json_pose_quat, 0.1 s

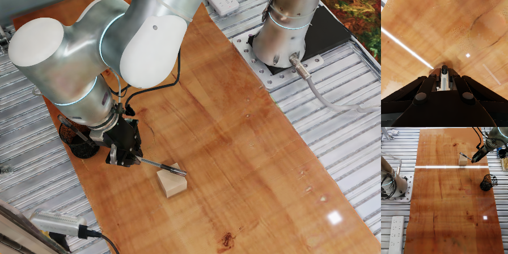R 560 167 111, -21 19 -96, -68 -73 0, 10. Camera 633 544 995, -23 -39 -89, -88 48 2
{"arm": {"position": [0.560, 0.167, 0.111], "rotation": [0.052, -0.920, 0.364, 0.135], "gripper": 0.010}}

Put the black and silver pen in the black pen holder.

{"arm": {"position": [0.577, 0.143, 0.137], "rotation": [0.022, -0.930, 0.363, 0.056], "gripper": 0.000}}
